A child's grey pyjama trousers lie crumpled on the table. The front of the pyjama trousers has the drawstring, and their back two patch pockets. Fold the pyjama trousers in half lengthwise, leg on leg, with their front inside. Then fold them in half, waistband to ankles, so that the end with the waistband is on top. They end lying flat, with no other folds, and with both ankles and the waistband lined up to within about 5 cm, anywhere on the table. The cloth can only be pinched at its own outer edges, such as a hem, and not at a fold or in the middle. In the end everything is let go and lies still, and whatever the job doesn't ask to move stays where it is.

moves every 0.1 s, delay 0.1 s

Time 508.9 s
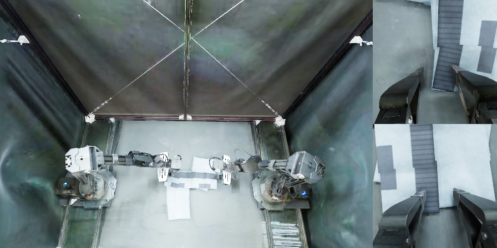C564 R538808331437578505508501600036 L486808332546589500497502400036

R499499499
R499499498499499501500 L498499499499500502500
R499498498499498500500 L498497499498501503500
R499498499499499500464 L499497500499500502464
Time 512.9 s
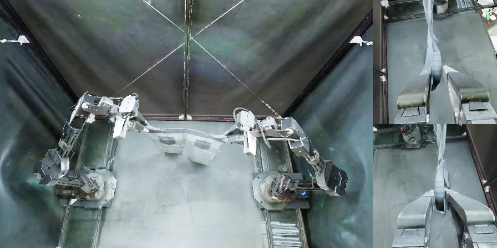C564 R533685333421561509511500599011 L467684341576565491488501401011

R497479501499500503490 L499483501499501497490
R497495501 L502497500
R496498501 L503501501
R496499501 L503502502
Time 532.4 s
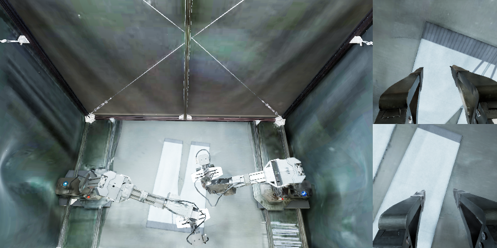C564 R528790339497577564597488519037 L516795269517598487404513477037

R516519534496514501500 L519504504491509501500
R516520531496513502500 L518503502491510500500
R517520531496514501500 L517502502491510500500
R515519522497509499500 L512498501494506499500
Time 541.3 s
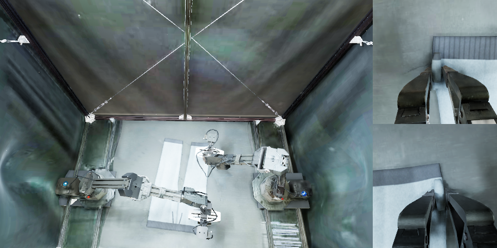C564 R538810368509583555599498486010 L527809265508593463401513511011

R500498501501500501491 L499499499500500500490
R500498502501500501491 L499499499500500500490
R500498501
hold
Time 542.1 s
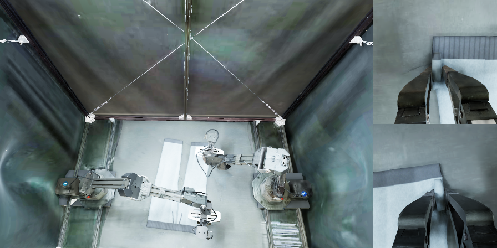C564 R537809369508583555599499486010 L527809266508593463401513511011

R491485501 L490481501501501503490
R482470503 L480461502502502505490
R471457504 L469450503501502504490
R466453504 L462450502
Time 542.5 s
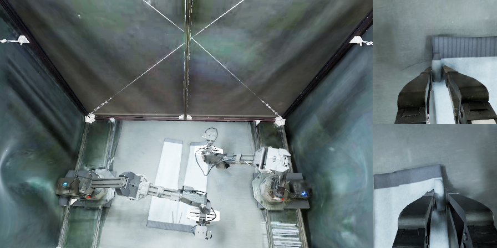C564 R535804370510583555599498486010 L523801266505593464401510512011

R464452504 L458454503
R463452502 L457456502
R461457502 L455460503
R460462502 L453463503
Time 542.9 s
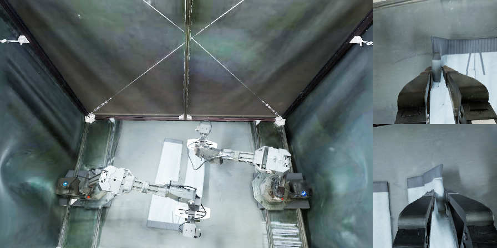C564 R524788372509583556599499485010 L510783268505593464401510512011

R456475501 L458476502500500500490
R453486501 L464487502500500499490
R455493499 L471497501500500498490
R455497498500499501491 L474504501500501496490
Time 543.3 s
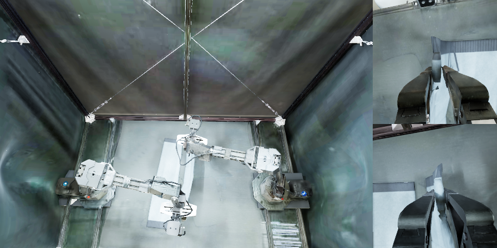C564 R511780373510583555599499484010 L496772269507593464401512512011

R454500498 L476509500500501495490
R454503497500498502491 L479511499500501495490
R459506498500498503491 L474516500499501492490
R463507499500498505491 L468521501499501488490
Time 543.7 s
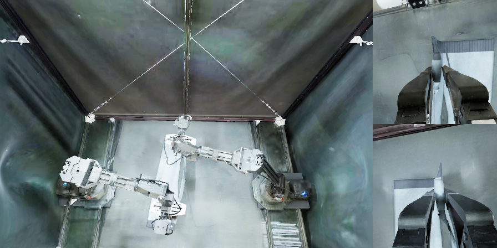C564 R497781374509583555599500484010 L487772270515592464403520512011

R468509500501498504491 L467522501498500488490
R474510500501498504491 L468527500499500490490
R479512499501498503491 L468533502499500492490
R481511498501498503491 L471534502499500493490
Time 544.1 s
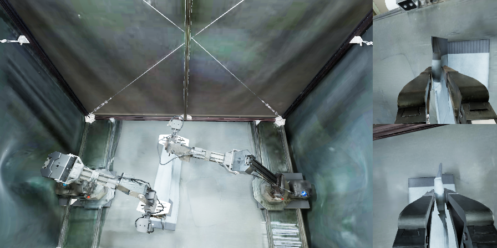C564 R489785375506583556599504484010 L476777271530587462408537512011

R485506497500498503491 L480527501500500497490
R487504497500498503491 L484525500500500499490
R489504497501499503491 L485524500500500499490
R490505498501499503491 L485523501500500499490
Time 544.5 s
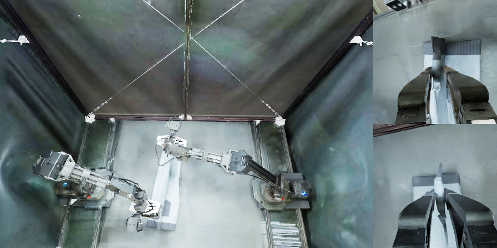C564 R486788375504583556599505484010 L469783272537584461411545512011

R489503497501499503491 L487522500500500500490
R490502497 L489520500
R491501497 L491519500501500501490
R491499496501498502491 L491519500
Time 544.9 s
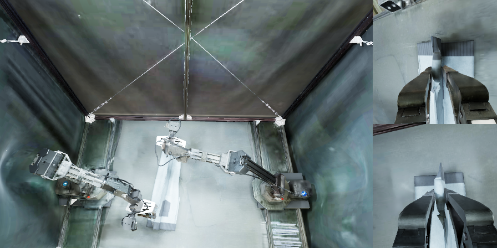C564 R485791375504583556599506484010 L465786272540582460413548511011

R492500497 L492518500501500502490
R491499497 L492518499501501502490
R492501496 L492517500
R493500496 L494516500
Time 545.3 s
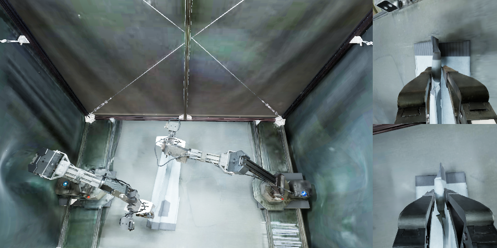C564 R484792376503583556599507484010 L463788272543581460415551512011

R493497496 L497513500501500503490
R493497497 L497513499501500503490
R494498496 L498512499501500503490
R494496497 L497512498501501504490
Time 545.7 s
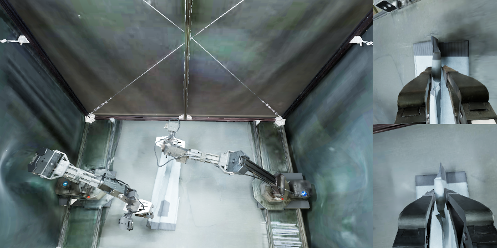C564 R484792375503583556599507485010 L462789272544581460415552511011

R495497497 L497512499501501504490
R496497498 L497511499501501504490
L499507500
L499504500
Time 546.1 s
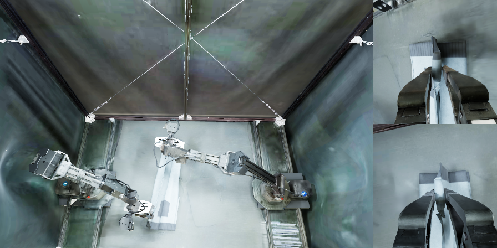C564 R482791375501583556599508486010 L462791272542582460414550512011

hold
hold
hold
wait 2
R501501500500500500537 L501499500500500499536
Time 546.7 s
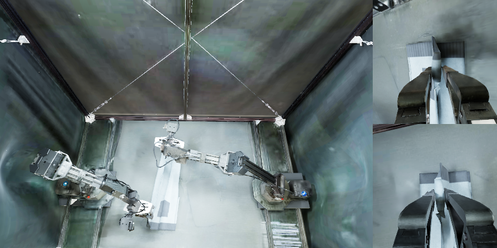C564 R482791375501582557599508486010 L461792272540582460413548513011

R500500500500500501537 L501499500500500499536
R501501500500500500529 L501499500500500500528
R502500501500501500510 L500500500500500500508
hold
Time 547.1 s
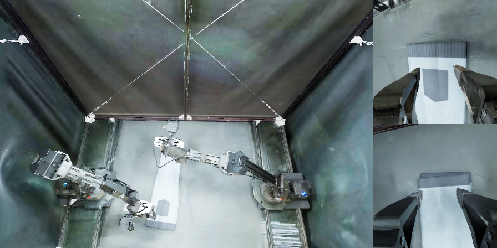C564 R482791375501582557599509486045 L461792272540582460413548513046

hold
hold
hold
R500480500500500502500 L501480500
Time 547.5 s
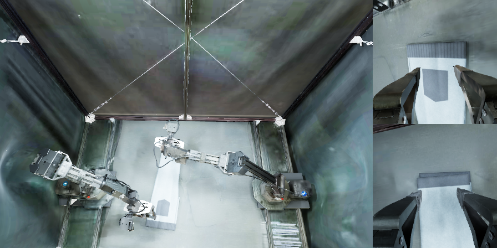C564 R482792375501582557599509486046 L461792272540582460413548513046

R499458499501500504500 L501460500
R503453500501495503500 L501469500499493503500
R505455499500490502500 L501491501499487507500
R510465499499487500500 L501507501499484510500
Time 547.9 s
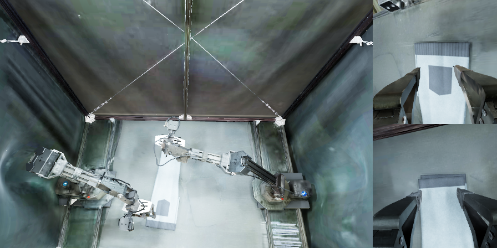C564 R483785374500582557599509486046 L462784272540583461412547509046

R512474498498487499500 L502511500500483510500
R517476501498487499500 L503511501500481509500
R519477501498487499500 L504511501500481508500
R521479500499487499500 L505510501499481507500
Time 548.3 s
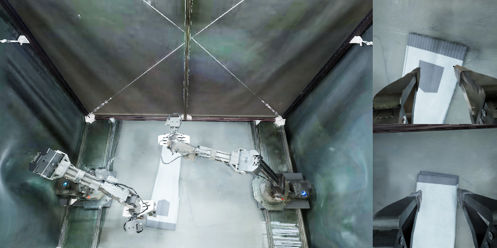C564 R487775372492584554600507505046 L462787272538588470407534484046

R522480498499487499500 L506509500499481506500
R523482497499487499500 L506509499499480505500
R524482495499487500500 L507508498499481504500
R527485495499488500500 L508507497499481503500
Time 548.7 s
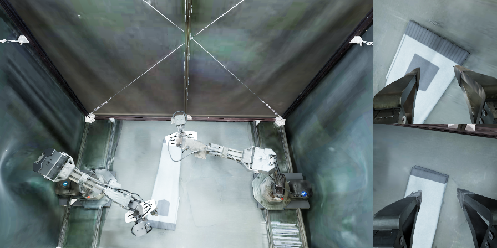C564 R494768370485585551598505521046 L463791272537590478412526459046

R528486494500487500500 L508507498499480502500
R529490493500487499500 L509506497498480501495
R530492491500487500500 L510505496497481500495
R532495491500488500500 L511504495497480499500
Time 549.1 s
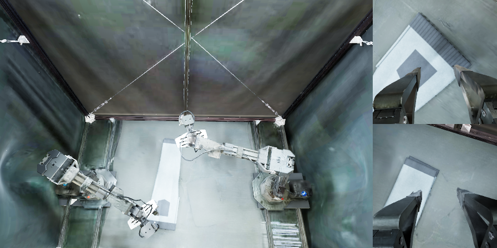C564 R504764367478585548593504536046 L465794271538591486426521436043

R531497490500487500500 L510504494497481498500
R531500490500488499500 L510504492496481497500
R532502490500488500500 L511503491495481497500
R531505489501489500500 L511503490494482496500
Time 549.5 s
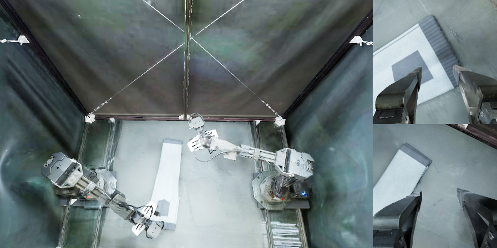C564 R514761363471585544587504549046 L468795269541591491444518419042

R530507489501489500500 L511501489494483496500
R528509489501490500500 L510501488493484496500
R524509491501492500500 L509500489494487496500
R519510493500494500500 L508500492495489496500
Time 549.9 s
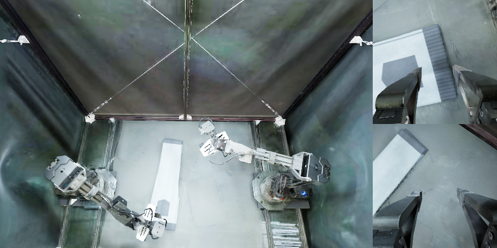C564 R525761359465584542580503560046 L471797265546589494466512407042

R510509496500496499500 L505499494497494497500
R508509497500496499500 L505498495498496497500
R507508498500497499500 L504498495497496497500
R508509498499497499500 L504499494497496497500
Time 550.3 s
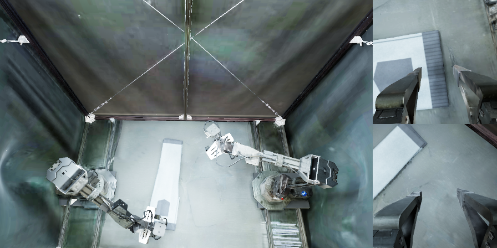C564 R530762356462583541576503565046 L472798263549587495478507403042

R506508498 L504498495498496497500
R506509499500498499500 L503498495498497498500
R506509499500498499500 L504498496498497498500
R506509499500497499500 L504498496498497498500
